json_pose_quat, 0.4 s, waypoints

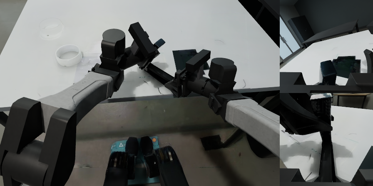R 534 -9 11, 57 76 -31, 79 -61 -4, 34. L 599 65 101, 69 -72 -5, -67 -62 -41, 27. Camera 100 67 521, 59 5 -80, 13 -99 3
{"right": {"position": [0.534, -0.009, 0.011], "rotation": [0.276, -0.730, -0.348, -0.519], "gripper": 0.034}, "left": {"position": [0.599, 0.065, 0.101], "rotation": [0.132, 0.594, -0.417, 0.675], "gripper": 0.027}}

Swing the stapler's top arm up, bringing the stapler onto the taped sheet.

{"right": {"position": [0.532, -0.011, 0.006], "rotation": [0.278, -0.736, -0.349, -0.509], "gripper": 0.000}, "left": {"position": [0.610, 0.092, 0.096], "rotation": [0.263, 0.631, -0.302, 0.664], "gripper": 0.025}}
